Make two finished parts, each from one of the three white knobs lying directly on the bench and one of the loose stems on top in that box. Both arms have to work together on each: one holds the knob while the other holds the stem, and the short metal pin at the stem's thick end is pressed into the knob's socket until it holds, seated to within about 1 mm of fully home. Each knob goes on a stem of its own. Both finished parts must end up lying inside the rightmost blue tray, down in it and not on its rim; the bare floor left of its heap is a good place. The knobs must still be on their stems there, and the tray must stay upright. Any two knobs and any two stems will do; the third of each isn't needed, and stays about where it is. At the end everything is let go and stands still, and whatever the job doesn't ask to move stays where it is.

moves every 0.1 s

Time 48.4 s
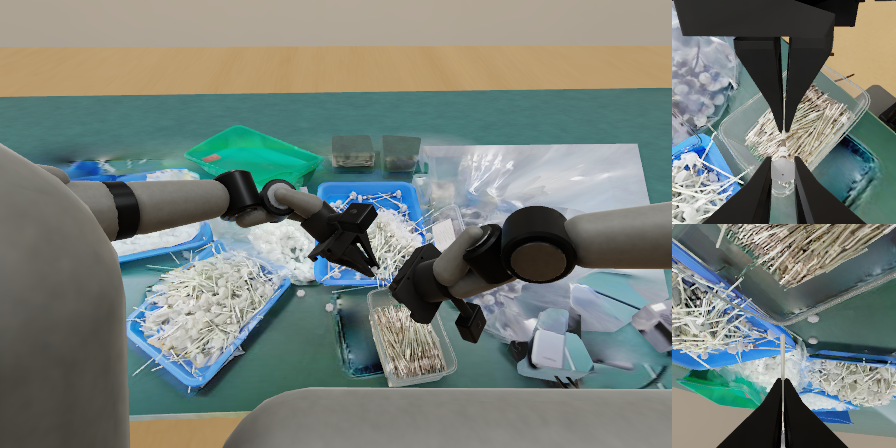C546 R524626329462583542442514420001e607535280 L517620333571559461444515419014e431551291

R492494501 L501501498
R492494501 L501501498
R492494502 L498499499
R492494501 L496497501
R492495501 L497498500500500500515
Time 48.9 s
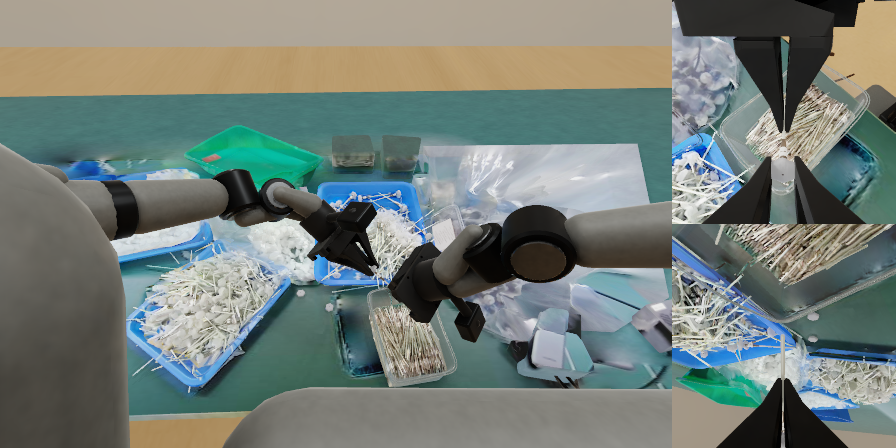C546 R523625329461582542442513420001e607535280 L517620333571559462444515419016e431550291

R493496501 L498499500500500500515
R496498500 L499499499499501500510
R503504498
R504504499
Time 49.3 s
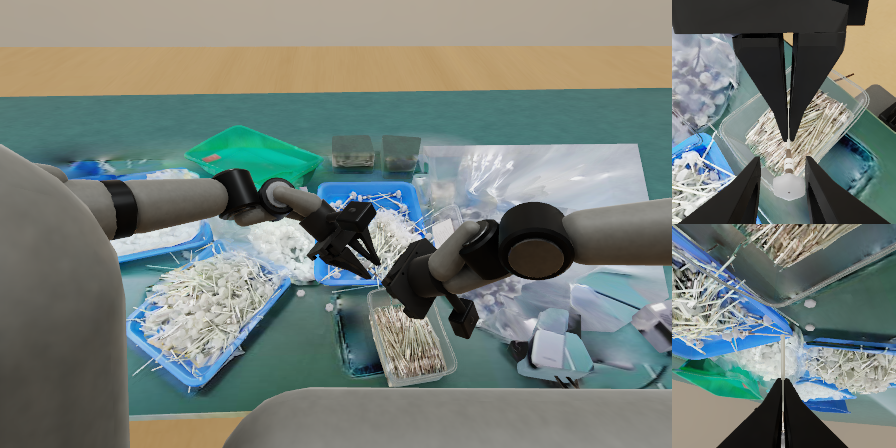C546 R521623329459581542442513419001e607535281 L517619333571559461443515419028e431550291

R504504499
R504504499
R504504499 L494494503500500500509
R504504499 L489490506500500499509
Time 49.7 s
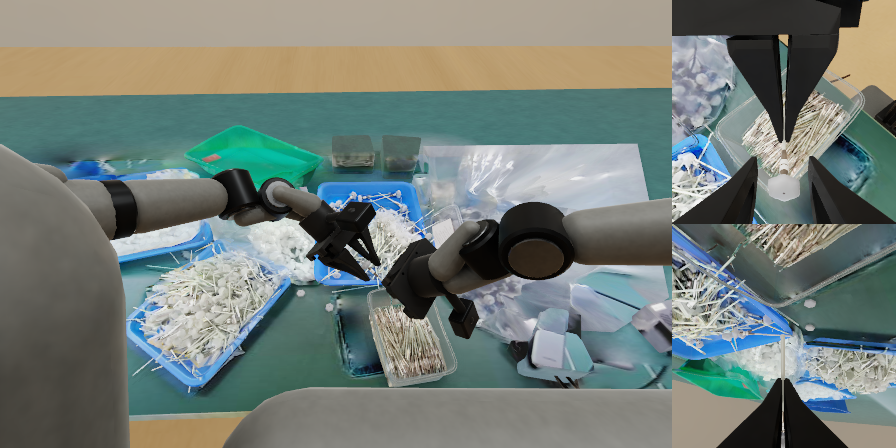C546 R521623329459581542442513419001e607535281 L516619332571558460443514419034e430550291

R503503499 L480484511500499500505
R503502499 L475478516
R501502506499505501500 L476485511
R500503512497509502500e496501506 L481494503
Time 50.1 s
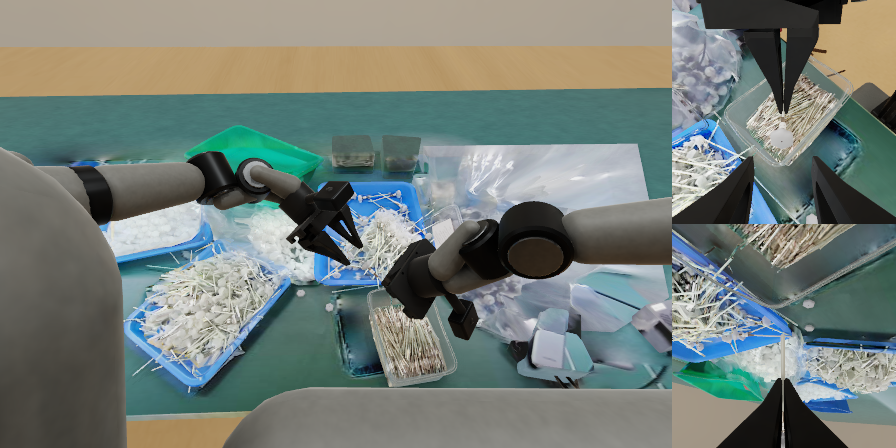C546 R521624330459581542439510421001e607535281 L508613336571559461443514419036e428547289

R499504521495514504500e494505510 L484498496
R497503524494517505500 L484499496
R496502528495518505500 L483500496
R496507522493518505500 L484500495
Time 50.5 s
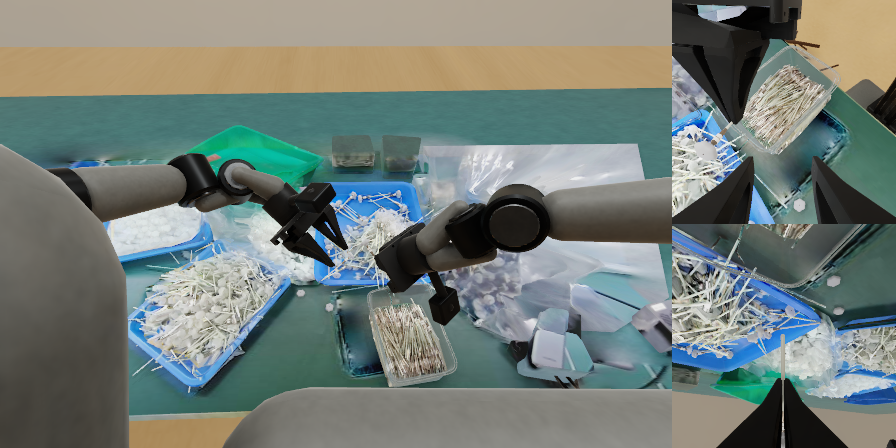C546 R519623340463582544423499437001e604537285 L501613335571559461444514419036e426545286

R496508522493518506500 L484499495
R496506523493518506500 L483499495
R497507522493518505500 L484500494
R496507522493518505500 L484500494
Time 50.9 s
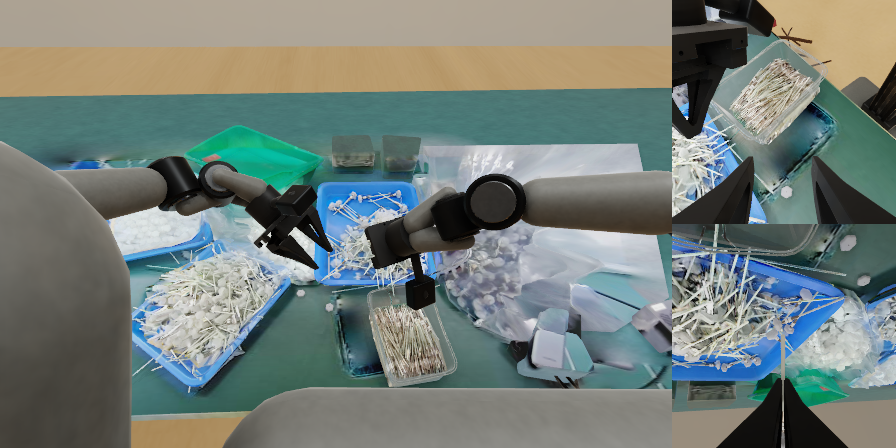C546 R517624350467583545410486458001e602543289 L495613334571559462444514419036e424544284

R496507522493518506500 L487505497505506502500
R497508523492518506500 L491510501509511505500
R497509522492518505500 L494512504511514507500
R496508522492518505500 L495510505512514506500
